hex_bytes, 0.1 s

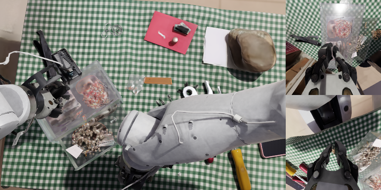R -28 895 -51, -16 92 -36, -91 1 42, 9. L -190 836 140, 34 90 26, 59 1 -80, 0. Camera 941, 0 99 17, 100 0 0

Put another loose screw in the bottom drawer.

78E8687AA7C076C894FFF800800800800800800FFF
